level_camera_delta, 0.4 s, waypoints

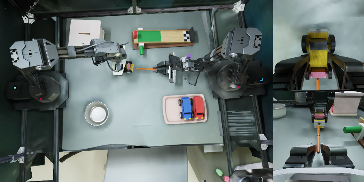R 94 994 295, -94 34 3, 3 0 100, 7. L -73 987 304, 1 100 -1, 6 1 100, 36. Camera 1029, 0 98 18, 100 0 0

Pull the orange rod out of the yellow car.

R502499502500500500493 L500500500500500500523
